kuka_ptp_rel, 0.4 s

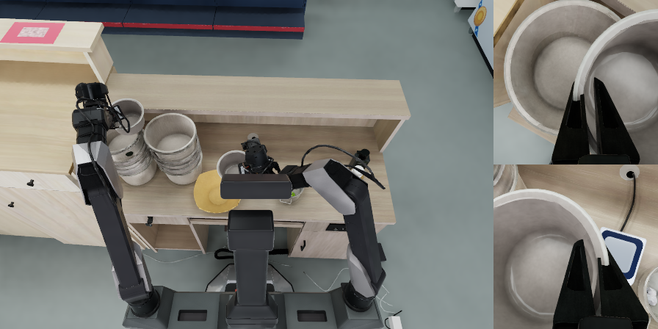R joints 52 114 -71 -16 -30 11, 401 -1 252, 75 29 -60, 31 -95 -7, 8. L joints 17 112 -125 47 1 -15, 503 465 364, 60 24 -76, 47 -88 10, 5. Camera -154 16 1130, 52 -1 -85, -2 -100 0

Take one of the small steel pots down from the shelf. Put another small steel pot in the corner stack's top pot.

R: PTP_REL {A1 0.10, A2 0.07, A3 0.14, A4 -0.23, A5 -0.51, A6 -0.15}
R: GRIP(0.0)
L: PTP_REL {A1 3.46, A2 1.91, A3 -2.00, A4 -0.01, A5 -2.14, A6 1.76}
L: GRIP(0.0)
